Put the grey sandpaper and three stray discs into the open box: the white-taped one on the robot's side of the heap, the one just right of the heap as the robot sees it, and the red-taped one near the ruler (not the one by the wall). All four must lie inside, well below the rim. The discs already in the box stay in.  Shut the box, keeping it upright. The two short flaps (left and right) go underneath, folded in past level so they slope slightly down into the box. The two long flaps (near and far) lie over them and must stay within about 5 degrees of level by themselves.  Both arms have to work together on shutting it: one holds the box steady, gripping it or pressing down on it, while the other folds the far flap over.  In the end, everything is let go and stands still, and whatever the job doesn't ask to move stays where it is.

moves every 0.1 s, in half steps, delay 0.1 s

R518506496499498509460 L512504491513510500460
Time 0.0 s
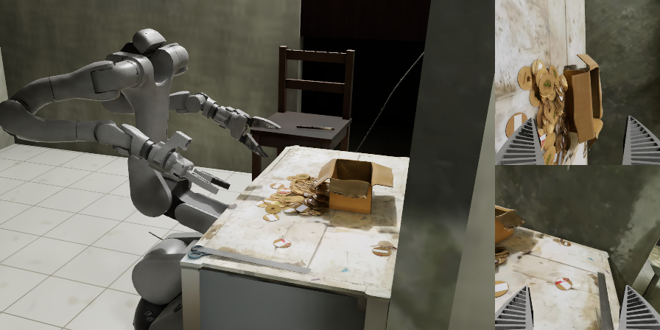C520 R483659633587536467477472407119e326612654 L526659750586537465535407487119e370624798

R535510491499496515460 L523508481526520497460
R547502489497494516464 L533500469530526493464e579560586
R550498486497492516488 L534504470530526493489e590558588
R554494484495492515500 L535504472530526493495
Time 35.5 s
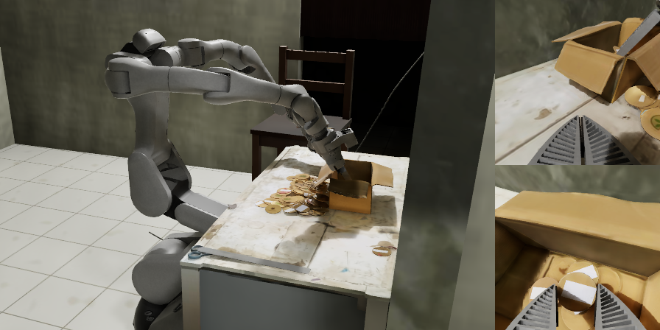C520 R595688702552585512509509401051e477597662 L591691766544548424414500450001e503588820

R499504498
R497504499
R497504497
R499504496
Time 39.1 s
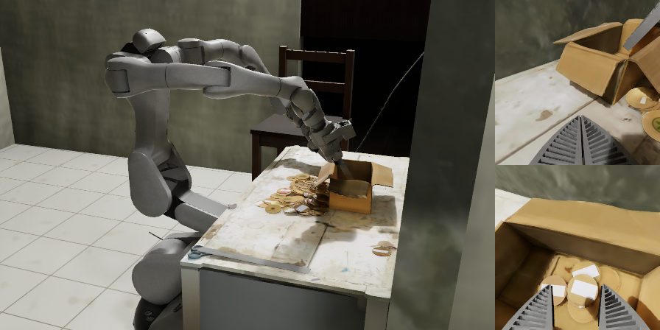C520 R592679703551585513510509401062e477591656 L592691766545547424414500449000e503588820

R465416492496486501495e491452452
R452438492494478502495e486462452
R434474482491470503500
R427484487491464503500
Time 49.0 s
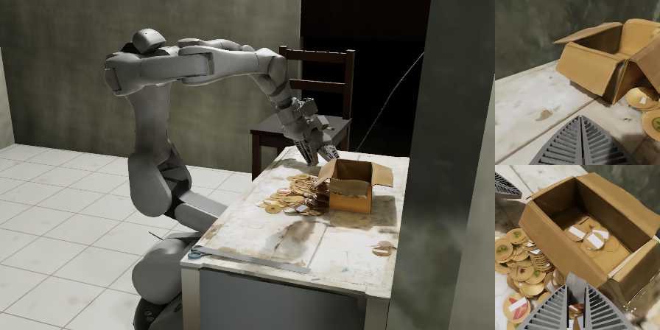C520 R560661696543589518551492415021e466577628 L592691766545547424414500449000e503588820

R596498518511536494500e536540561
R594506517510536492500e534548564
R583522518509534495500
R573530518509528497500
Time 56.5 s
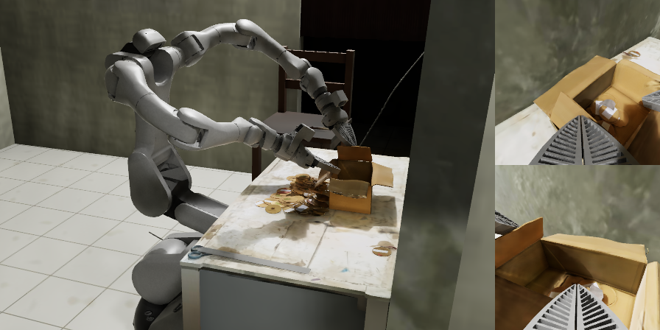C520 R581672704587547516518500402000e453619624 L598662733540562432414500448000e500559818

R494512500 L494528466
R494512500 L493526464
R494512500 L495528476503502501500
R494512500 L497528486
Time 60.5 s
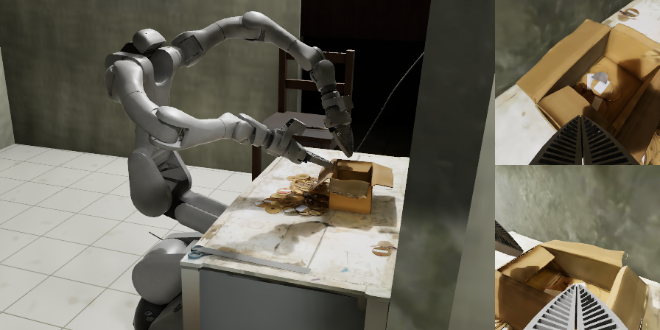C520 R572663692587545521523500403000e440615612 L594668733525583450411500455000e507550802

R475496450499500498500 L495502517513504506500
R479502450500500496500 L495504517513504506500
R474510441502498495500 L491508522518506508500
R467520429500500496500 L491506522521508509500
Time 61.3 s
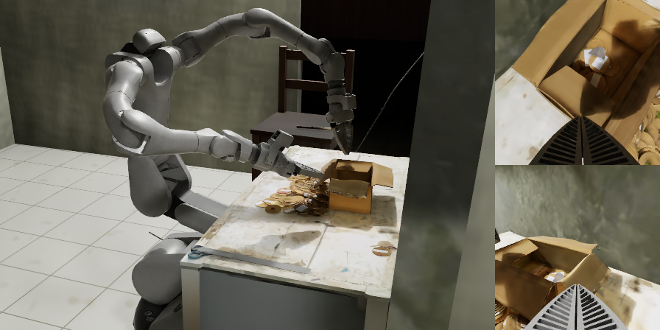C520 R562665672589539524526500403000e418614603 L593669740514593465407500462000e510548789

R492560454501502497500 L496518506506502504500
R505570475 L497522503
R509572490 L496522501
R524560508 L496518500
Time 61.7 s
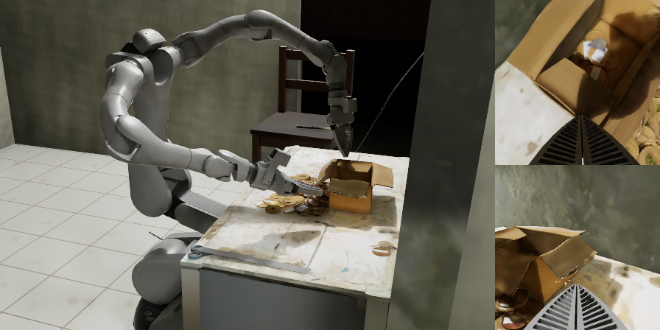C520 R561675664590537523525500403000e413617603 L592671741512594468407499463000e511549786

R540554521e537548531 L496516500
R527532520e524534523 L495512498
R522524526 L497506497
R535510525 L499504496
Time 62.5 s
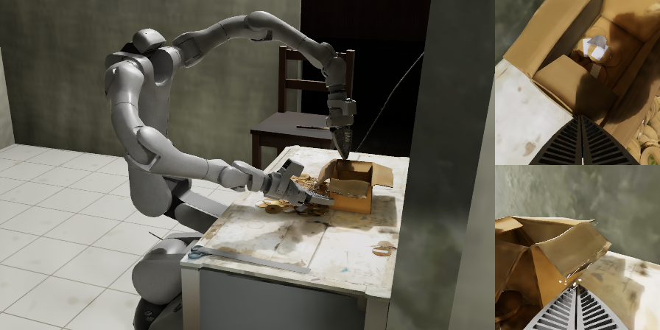C520 R572687671590537524526500403000e424627611 L592674742512594468407499463000e511550786

R525496510 L497504497
R520496508 L497504497
R518496504 L497504497
R515496501 L497504497
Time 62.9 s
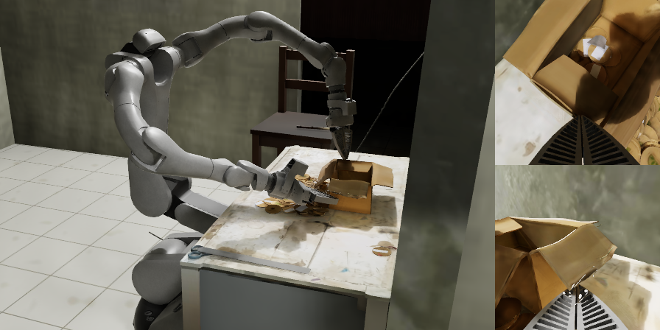C520 R576687674590537524526500403000e427628613 L592674742512594468407499463000e511550786

R513496501 L497504497
R513496501 L497504497
R515496499 L497504497
R515496499 L497504497
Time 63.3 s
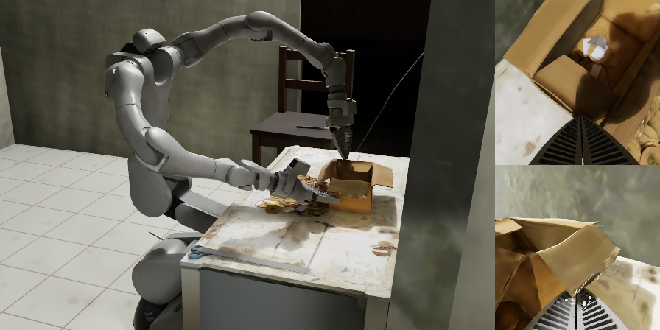C520 R578687675590537524526500403000e429629614 L592674742512594468407499463000e511550786

R510496498 L497504497
R506496498 L497504497
R505496496 L497504497
R505496496 L497504497
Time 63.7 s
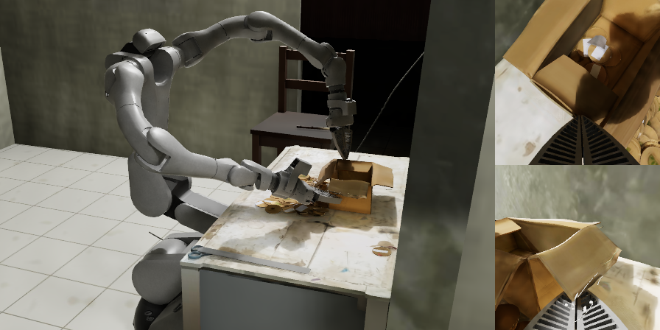C520 R579687675590537524526500403000e430629615 L592674742512594468407499463000e511550786

R503496497 L497504497
R503498497 L497504497
L497504497
L497504497
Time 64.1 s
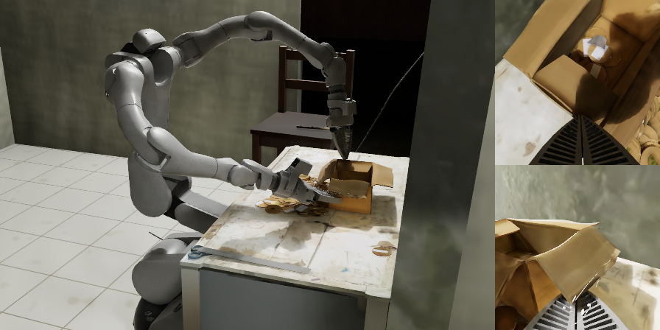C520 R579687675590537523525500403000e430628614 L592674742512594468407499463000e511550786

L497506499
L497506497
L497506497
L497506497
L497506497
L497506497
L497506497
L497506497
L497506497
L497506497
L497508497
L497510499
L497510499
L497508497
L497508499
L497508499
L497508499
L497508499
L497508497
L497508499
R499472492499500503500 L497508499
R500444483498500507500 L497508499
R506424481498500507500 L497508499
R507424485496500506500 L497508499
R508426493496500506500 L497508499
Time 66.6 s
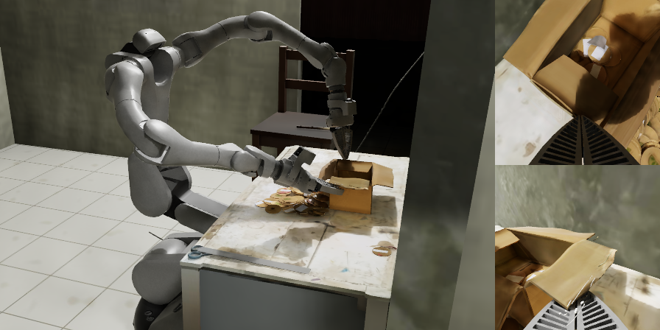C520 R579677672588542523525501403000e432622611 L592674741512594468407499463000e511550786

R509426501496500508500 L497508499
R515436518496500508500e534478506 L496508500
R519444534495498508500e547484517 L496508500
R515474556497498514500 L496508500
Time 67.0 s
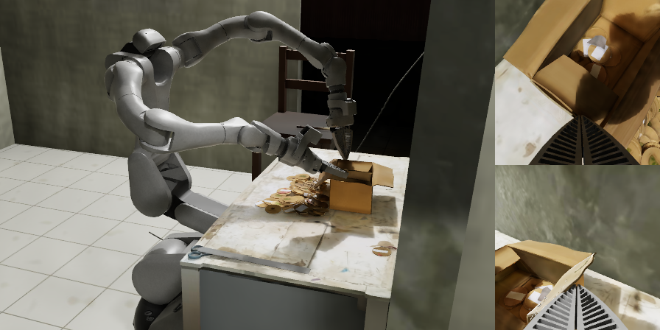C520 R582663672586546521524500403000e436616610 L592674741512594468407499463000e511550786

R520482561495500515500 L496508500
R528496564494498517500 L496508500
R529508562494498517500 L496508500
R521504539497498510500 L496508500
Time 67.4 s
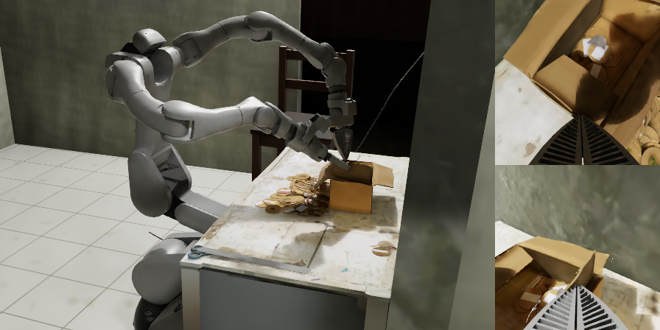C520 R585661683579557520525501403000e450612617 L592674741512594468407499463000e511550786

R513516529497498510500 L496508500
R510532520497500514500e535502543 L496508500
R507528519496500512500e529504538 L496508500
R502532510497500510500 L496508500
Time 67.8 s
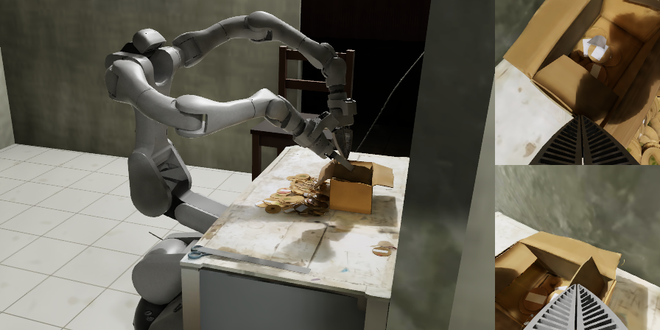C520 R590664689574564519525500403000e459610625 L592674741512594468407499463000e511550786

R498532505496500508500 L496508500
R496530501498500507500 L496508500
R496522501500498506500 L496508500
R498518501500498504500 L496508500
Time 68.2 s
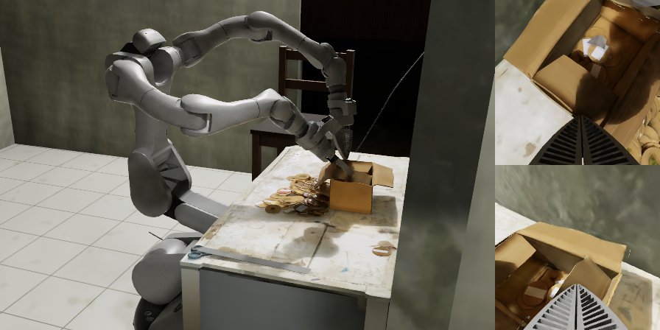C520 R590669690570569518525500403000e462610629 L592674741512594468407499463000e511550786

R500512500 L496508500
R498512501 L496508500
R497514499 L496508500
R499516498498500501500 L496508500
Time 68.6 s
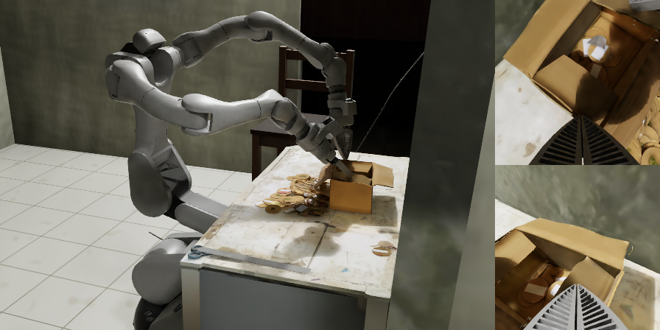C520 R590671691569570519525501403000e462610630 L592674741512594468407499463000e511550786

R499518498 L496508500
R499514498 L496508500
R497512499 L496508500
R498510501 L496508500
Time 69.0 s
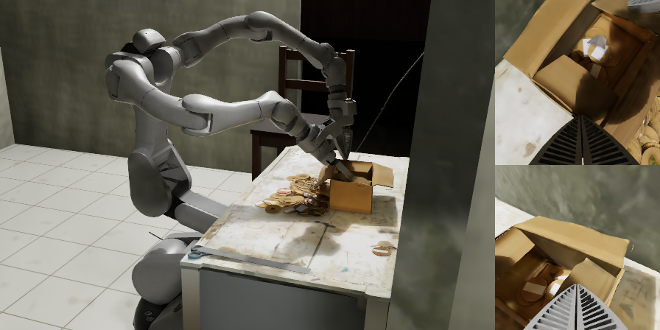C520 R590672690569570518525500403000e462611630 L592674741512594468407499463000e511550786

R498508501 L496508500
R497508499 L496508500
R499508498 L496508500
R499508498 L496508500
R499508498 L496508500
R499508498 L496508500
R497508499 L496508500
R497506499 L496508500
R498504501 L496508500
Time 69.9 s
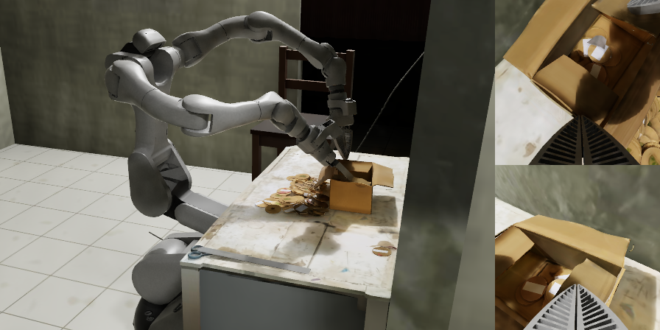C520 R590673690569570518525500403000e462611630 L592674741512594468407499463000e511550786

L496508500
L496508500
R491472493492492495500 L496508500
R481440488484484487500 L496508500
R490434474479480482540 L496508500
R498450465477480483540 L496508500
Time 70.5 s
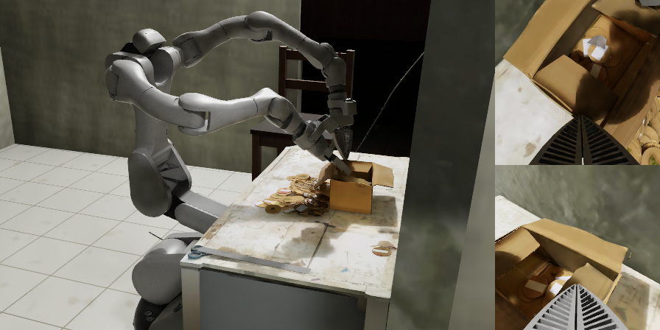C520 R587667689572567519532492406008e460609626 L592674741512594468407499463000e511550786

R505466456475480484540 L496508500
R512476453472478483525 L496508500
R514480452472478483514 L496508500
R515476454474480482500e475492473 L496508500
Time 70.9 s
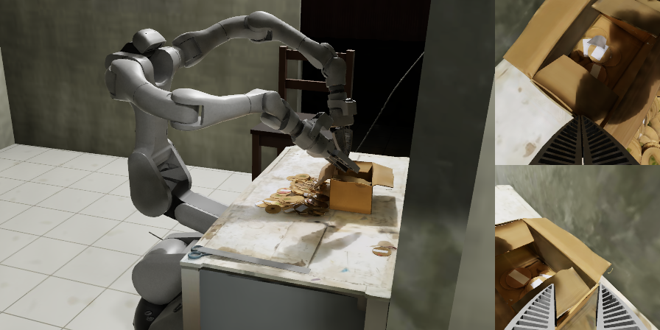C520 R588662681576562518544470416057e456604619 L592674741512594468407499463000e511550786

R515474454476480481500e473494474 L496508500
R511484455477480483500 L496508500
R514484457475480484500 L496508500
R517478460474480482500 L496508500
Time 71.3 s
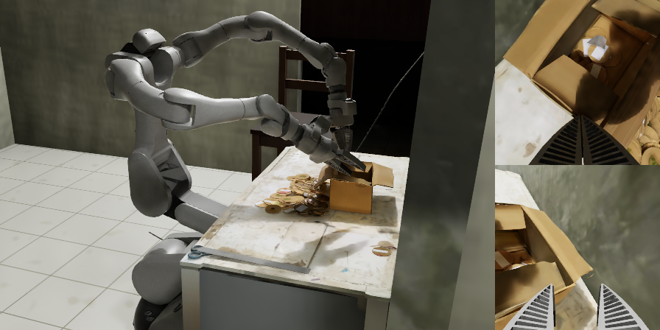C520 R591660673581556519551449431059e451603614 L592674741512594468407499463000e511550786

R520482467474480482500 L496508500
R521488471474480482500 L496508500
R523492476475482479500 L496508500
R523496483475484479500e491514499 L496508500
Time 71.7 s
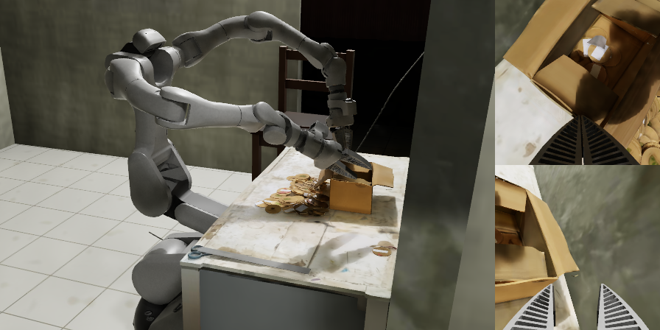C520 R594658667585549521553431451059e448602611 L592674741512594468407499463000e511550786

R524504491473484480500 L496508500
R523520498474482482500 L496508500
R524518502474482482500 L496508500
R525516504475484479500 L496508500
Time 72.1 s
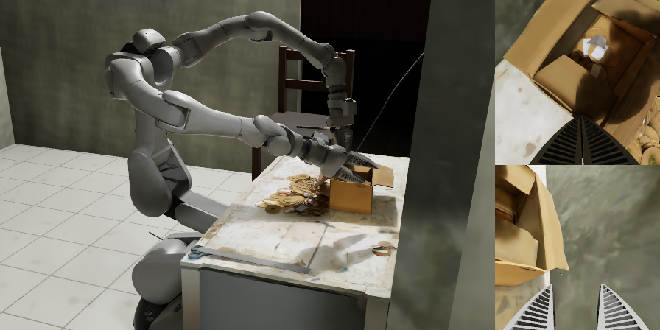C520 R599659665588541523547417470059e447604612 L592674741512594468407499463000e511550786

R525516505475484479500 L496508500
R523520504473484480500 L496508500
R525518505474484482500 L496508500
R526520507477484483500 L496508500
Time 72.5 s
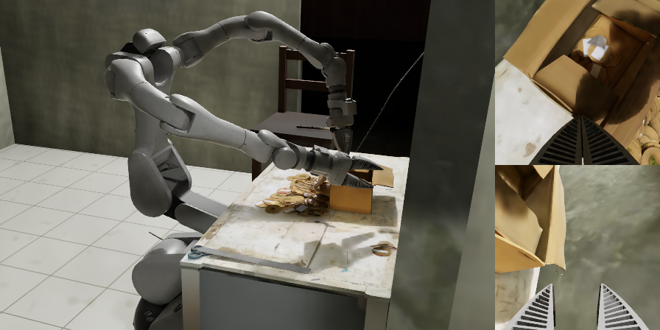C520 R604662665591533526536407492059e449607614 L592674741512594468407499463000e511550786

R532524512482488485500e523536538 L496508500
R536534517488492492500e526542548 L496508500
R535538525497496497500 L496508500
R534530528 L496508500
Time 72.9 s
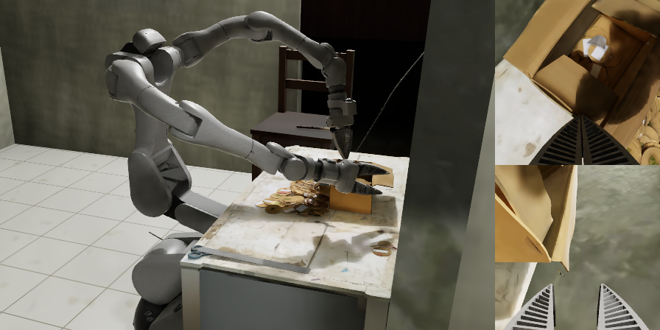C520 R611667665591528530527404508059e454613622 L592674741512594468407499463000e511550786

R529520526 L496508500
R514510516 L496508500
R514502516 L496508500
R518498513 L496508500
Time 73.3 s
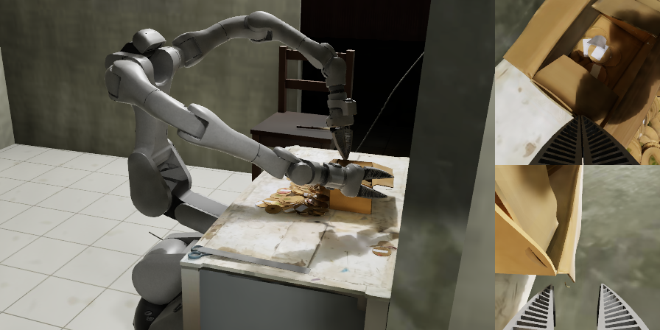C520 R616672670591528531526404509059e459618631 L592674741512594468407499463000e511550786

R516500515 L496508500
R513502512 L496508500
R510502511 L496508500
R510500509 L496508500
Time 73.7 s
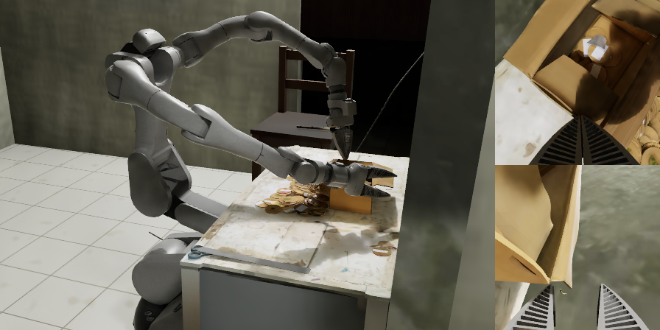C520 R619672671591527531526404509059e461619635 L592674741512594468407499463000e511550786

R509500507 L496508500
R509500507 L496508500
R509502507 L496508500
R507500506 L496508500
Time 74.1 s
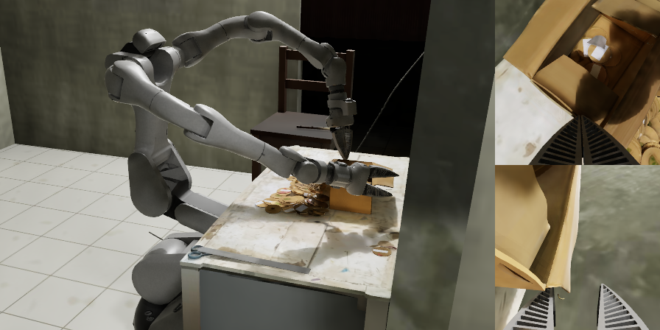C520 R621672673591527531526404509059e463620639 L592674741512594468407499463000e511550786

R501500504 L496508500
L496508500
L496508500
L496508500
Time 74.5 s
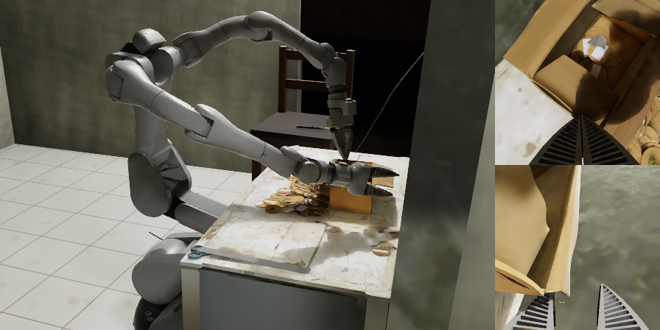C520 R622672674591527531526404509059e463620640 L592674741512594468407499463000e511550786

L496508500
L496508500
L496508500
L496508500
R498472501504498500500 L496508500
R496446501511494500500 L496508500
R488428502505486496500 L496508500
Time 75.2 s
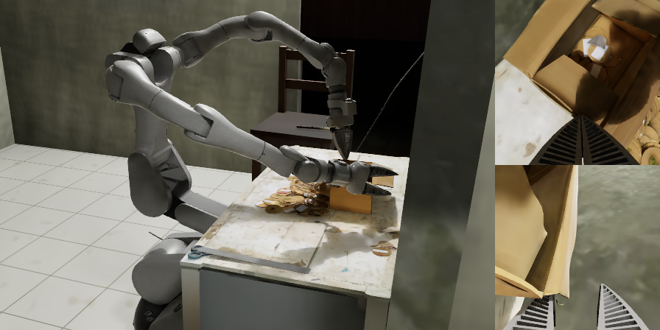C520 R621670674590527533527404506059e463619638 L592674741512594468407499463000e511550786

R476432511496478495500 L496508500
R461446516491472499500 L496508500
R450458521490470502500 L496508500
R444478523491474505500 L495508498
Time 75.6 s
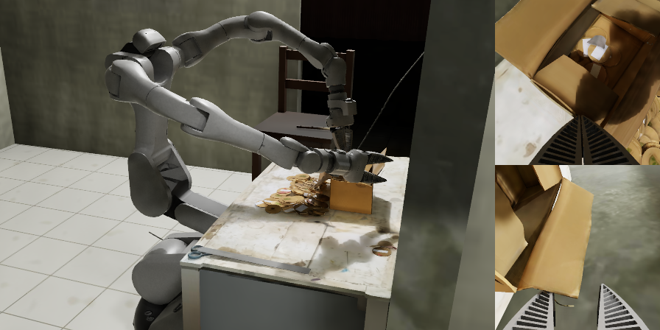C520 R616661676586527544525404510059e462613631 L592674741512594468407500463000e511550786

R441492524492478507500 L495508498
R447498535491486510500 L495508498
R457498544490496512500 L495508498
R465494549490506512500e479476465 L495508498
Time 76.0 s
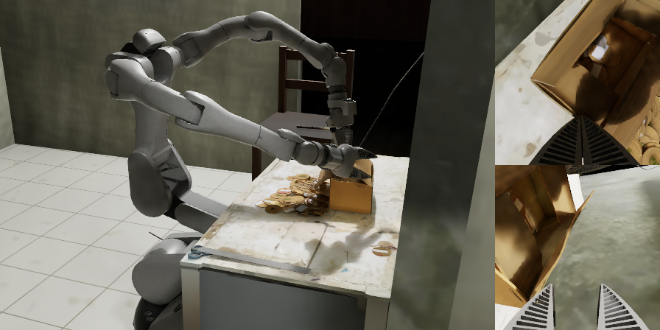C520 R603660684576536554530407520059e458606623 L592674741512594468407500463000e511550786

R471490547489508510500e485482476 L495508498
R481496528494506507500 L496508500
R490500525494504507500 L496508500
R495504525492504507500 L495508498
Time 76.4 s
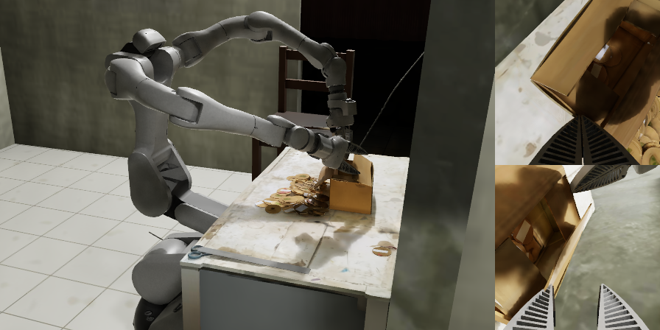C520 R597661692575545548539411523059e456603619 L592674741512594468407500463000e511550786

R494502530494502507500 L495508498
R498508522496500506500 L495508498
R502512516 L495508498
R504510511497500503500 L496508500
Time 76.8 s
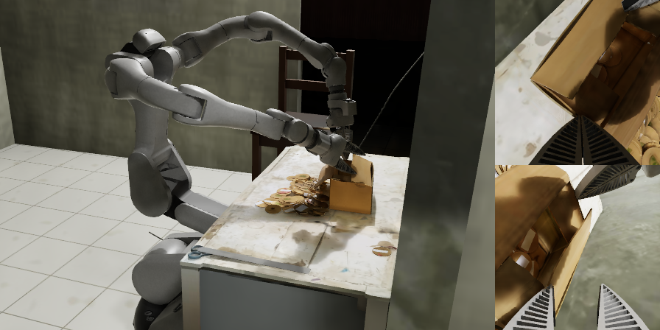C520 R596662697573550546543414526059e458601620 L592674741512594468407500463000e511550786

R503512508 L495508498
R500510506 L495508498
R501508502 L495508498
R500510500498500501500 L495508498
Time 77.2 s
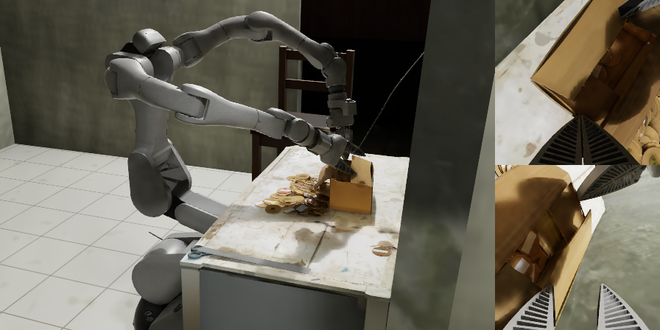C520 R597664698573552545544414527059e459602622 L592674741512594468407500463000e511550786

R500512500 L496508500
R500514500 L496508500
R500512500 L495508498
R502508499 L495508498
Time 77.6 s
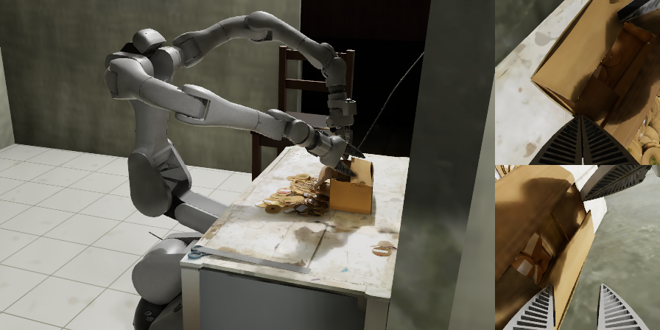C520 R596666699572552545545415527059e460602622 L592674741512594468407500463000e511550786

R501504497 L495508498
L495508498
L496508500
L496508500
L495508498
L495508498
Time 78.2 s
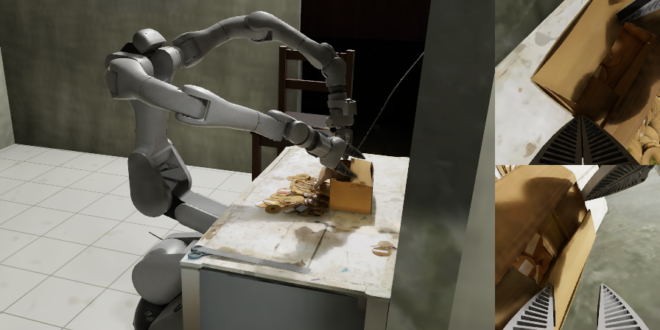C520 R597666699572552545545415527059e460602622 L592674741512594468407500463000e511550786

L495508498
L495508498
R496470495 L498484494500498500500
R488440492501498497500 L502460489
R473440474505494492500 L517464470500492500500
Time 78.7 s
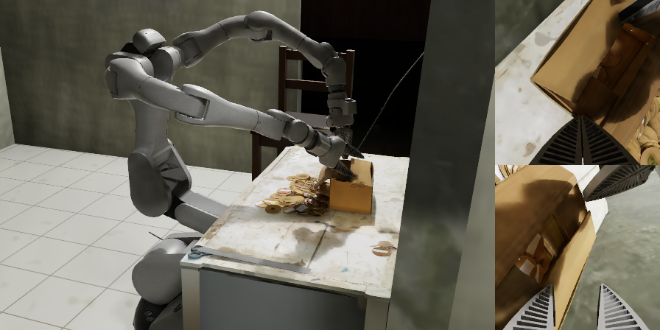C520 R596666699572553545545415528059e459602622 L592673741512594468407500463000e511550786

R455458459508492488500 L527482458498488501500
R445474450508490488500 L527500458500488500500
R467482468506494493500 L515506477500492500500
R466488466506494493500e456516474 L516506473500494500500
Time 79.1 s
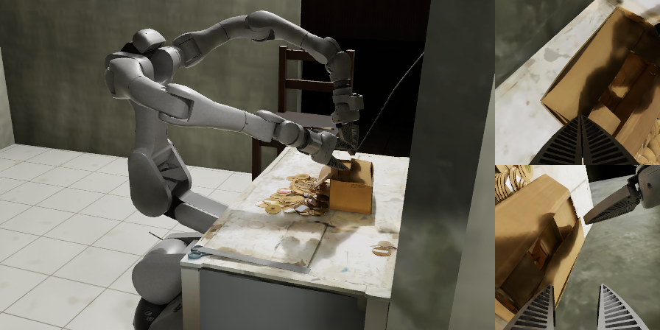C520 R587657692573545552537411525059e448600612 L597667733515593468410500457000e512550779

R453488464508490488500e444522470 L525504463500490500500
R440502452509490490500 L528506455500488500500
R458502467506494493500 L516510473501492502500
R460510468507492495500 L509514479501494502500
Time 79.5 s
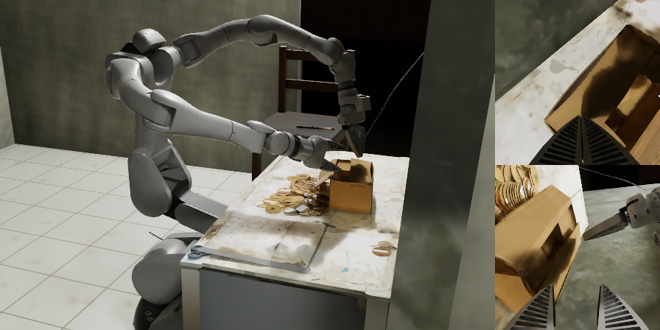C520 R579654685573537558529407523059e440602607 L602667727518593468412500452000e513553773

R449518466508488493500 L512514474498492501500
R442526453508488493500 L513514472498492501500
R464518471505494496500 L505512485
R472534489504492499500 L497520492
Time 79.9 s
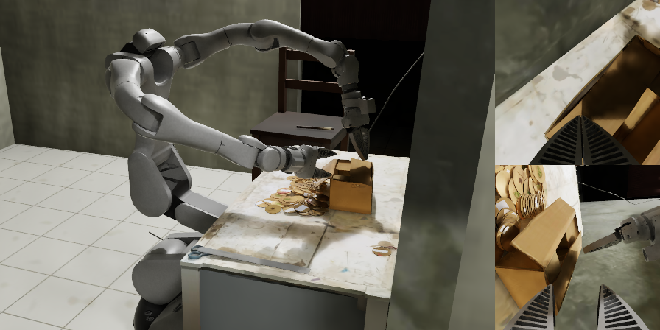C520 R569656678570530565521404520059e433605604 L606668722520593468415501448000e514557767

R465552504505484496500 L496528495
R470550505504488499500e508536516 L496524495
R483550523504488500500e517540523 L496514495
R488558536506486498500 L496510495
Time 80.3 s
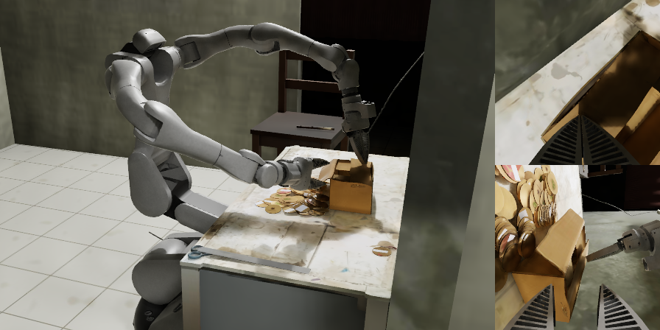C520 R564664677565526571517403520059e434610606 L606672722520593468415500448000e515559765

R490552538504488499500 L494510496
R500536540503494501500 L494508496
R507526542502496499500 L496506495
R511522541504496499500 L496504495
